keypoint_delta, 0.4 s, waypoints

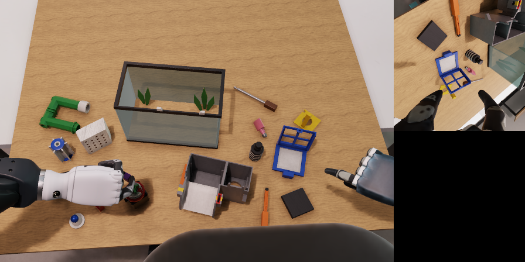R 276 679 245, -37 80 47, -81 -52 25, 47, tips 11 87 175, 12 149 182, -3 97 122, -22 100 124, -41 101 123. L -143 722 264, 43 63 65, 85 -5 -52, 12, tips -10 101 173, -10 135 185, 4 98 123, 23 100 124, 41 103 123. Camera 886, 0 89 45, 100 0 0

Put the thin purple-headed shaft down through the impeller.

R500500500504502499497497501t500501500i500499500 L500507501490500506510499494t500500500i500500500l500500500
